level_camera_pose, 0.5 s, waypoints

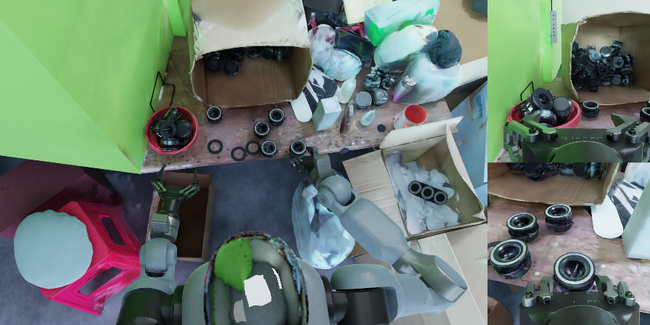R 189 1236 484, -24 65 72, 95 0 32, 60. L -215 1101 375, 11 24 97, 99 0 -11, 103. Camera 1257, -1 94 33, 100 1 0
R547809371476565572595500532060 L446775344511524597599500489103

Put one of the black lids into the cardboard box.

R545798379475564573595500532019
